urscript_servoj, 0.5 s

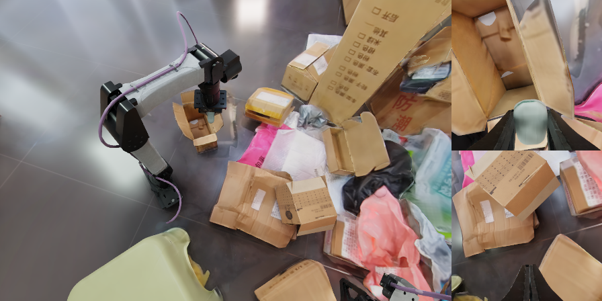R joints 4 70 80 -74 -28 -8, 251 -213 292, 36 49 -79, 39 -85 -35, 0. L joints 10 89 84 -83 -6 -47, 268 379 201, 2 12 -99, 85 -53 -5, 24. Camera 76 -18 810, 23 36 -90, 84 -54 0
servoj([0.0698, 1.2161, 1.4022, -1.2967, -0.4877, -0.1418]) # right
rq_move(255) # right
servoj([0.1823, 1.5590, 1.4689, -1.4420, -0.1127, -0.8263]) # left
rq_move(187) # left

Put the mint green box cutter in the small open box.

servoj([0.2680, 1.4626, 1.4441, -1.4582, -0.1291, -0.9383]) # left
rq_move(209) # left
